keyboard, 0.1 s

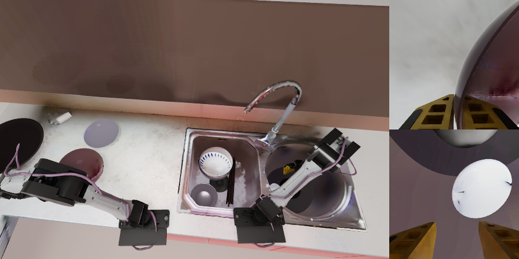R 450 1004 368, -52 84 -14, 22 -2 -98, 44. L -553 876 292, 15 90 41, 60 -41 69, 5. Camera 1145, 0 84 54, 100 1 0

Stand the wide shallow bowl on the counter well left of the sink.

L> d1 f3 x5
